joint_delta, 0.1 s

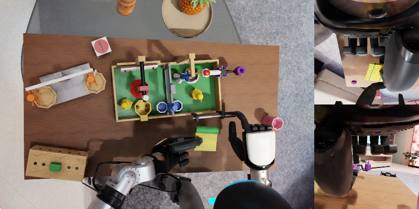R joints 3 -64 16 -15 -42 27 -56, 241 -198 242, 70 7 -71, -71 -6 -71, 34, tips -30 -70 206, -28 -122 215, -11 -72 124, 12 -75 124, 33 -86 130. L joints -43 22 -24 -2 -90 45 28, 180 -91 236, 31 -95 -3, 0 3 -100, 4, tips 3 91 194, 4 112 201, 10 76 122, 32 81 120, 54 87 122. Camera 314 189 1016, -4 -18 -98, 3 -98 18

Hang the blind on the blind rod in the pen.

R506499505498491501499497t500500500m500500500r500500500 L497499495503493505495496t500500500m500500500
